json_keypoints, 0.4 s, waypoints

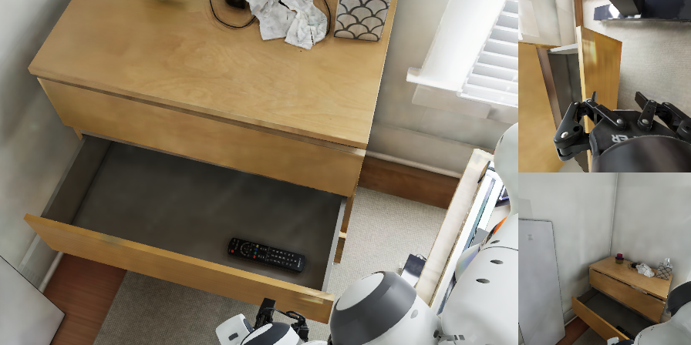R 357 205 -298, 13 -61 -78, -19 76 -63, 88. Camera 207 504 963, 25 -44 -86, -87 -50 0
{"arm": {"points": [341.7, 279.0, -204.5, 367.8, 164.5, -264.1, 346.9, 246.4, -331.9]}}

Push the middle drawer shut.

{"arm": {"points": [359.5, 252.4, -256.1, 390.2, 134.3, -305.5, 370.7, 210.2, -380.4]}}
